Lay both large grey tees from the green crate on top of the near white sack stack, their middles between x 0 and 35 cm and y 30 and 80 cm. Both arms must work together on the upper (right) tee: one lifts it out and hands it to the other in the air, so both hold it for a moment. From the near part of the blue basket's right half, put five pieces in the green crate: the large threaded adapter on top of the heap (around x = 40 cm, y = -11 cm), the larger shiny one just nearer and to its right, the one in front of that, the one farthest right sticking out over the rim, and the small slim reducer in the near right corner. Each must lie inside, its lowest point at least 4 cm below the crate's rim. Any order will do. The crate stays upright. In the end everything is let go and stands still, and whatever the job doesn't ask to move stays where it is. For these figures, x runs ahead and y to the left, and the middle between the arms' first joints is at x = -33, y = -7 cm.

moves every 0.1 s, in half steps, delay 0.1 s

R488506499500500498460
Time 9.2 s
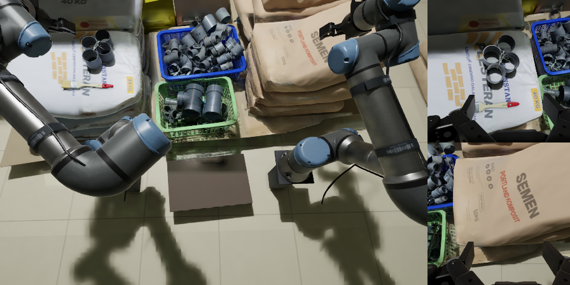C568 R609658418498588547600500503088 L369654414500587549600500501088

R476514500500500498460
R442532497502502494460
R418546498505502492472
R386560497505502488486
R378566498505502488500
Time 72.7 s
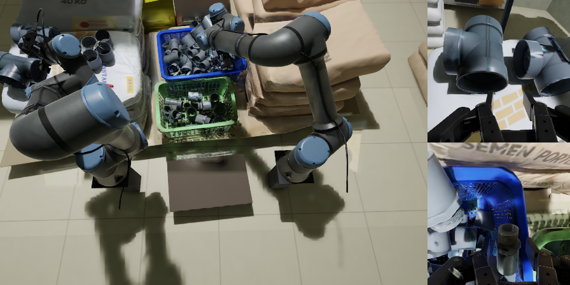C568 R524766475524595479510476403042 L327691419428560535524474594042

R500504498500500500466
R500496500500500500470
R500488500500500500470
R498464500500500500470
R496444500
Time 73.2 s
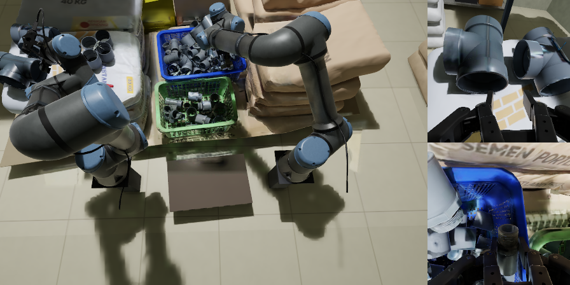C568 R524765475524595479510476403030 L327691419428560535524474594042

R494424500
R492416499
R492430501
R494450502
R498478500
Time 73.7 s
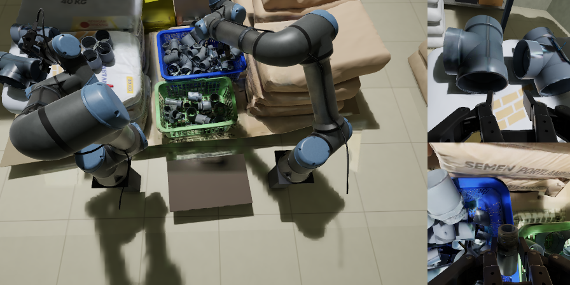C568 R523750475524595479510476403030 L327691419428560535524474594042

R498488500
hold
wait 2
R491498489500502502490
R482498478502502504490
R458500449505504508490
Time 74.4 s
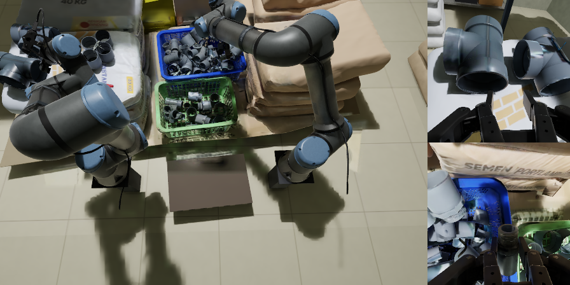C568 R522748474523595479509476403030 L327691419428560535524474594042

R442500427507504513490
R421500402511508517490
R414498393511508519490
R407500386513508519490
R407500386511508519490
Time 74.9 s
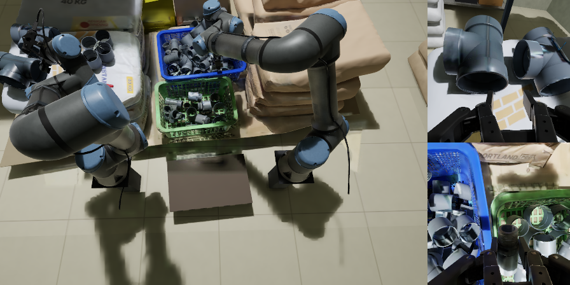C568 R507748455511598485507484402030 L327691419428560535524474594042

R409500386513508519490
R409500384512510521490
R409504386512508521490
R409510386511510519490
R418536397511508517490
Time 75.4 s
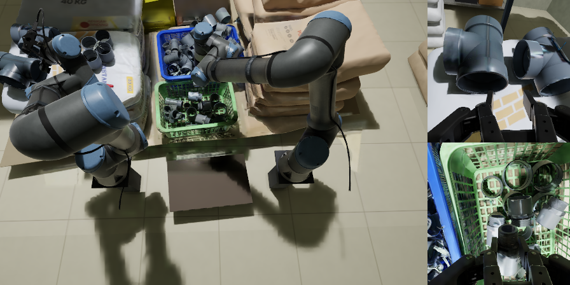C568 R486748429495600494502495400030 L327691419428560535524474594042

R425560406509508515490
R451602438507504511490
R471626462504502506490
R493638487
R498632494
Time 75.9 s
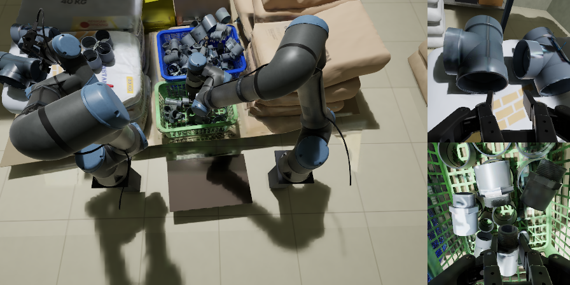C568 R473766414485599501498500400030 L327691419428560535524474594042

R502604498
R502578498
R502546500
R502534500
R500518500
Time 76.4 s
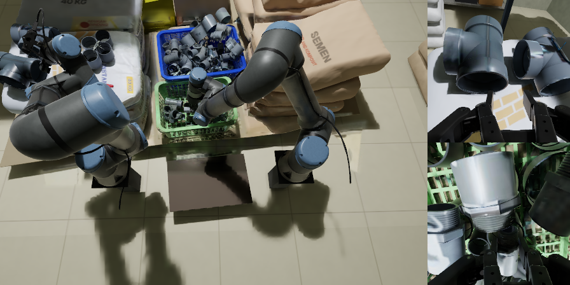C568 R473785413485599501498500400030 L327691419428560535524474594042

R500510500
R500504500500500500517
R500504500500500500517
R502504500500500500517
R502504500500500500510
